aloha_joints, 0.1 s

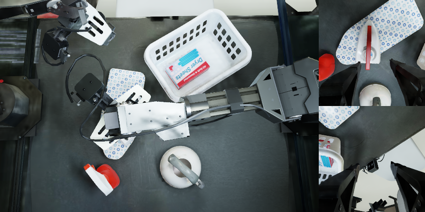R joints 23 -8 18 7 65 155, -172 -140 188, -19 18 -96, -69 -73 0, 50. L joints 10 40 -47 -12 88 49, 60 -92 164, -17 -20 -97, -76 65 0, 49. Camera 146 5 773, -19 0 -98, 1 100 -1
[0.181, 0.695, -0.825, -0.206, 1.533, 0.855, 0.80, 0.399, -0.143, 0.313, 0.119, 1.139, 2.712, 0.81]

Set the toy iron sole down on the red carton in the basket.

[0.199, 0.742, -0.900, -0.229, 1.565, 0.897, 0.81, 0.399, -0.143, 0.313, 0.119, 1.139, 2.712, 0.81]
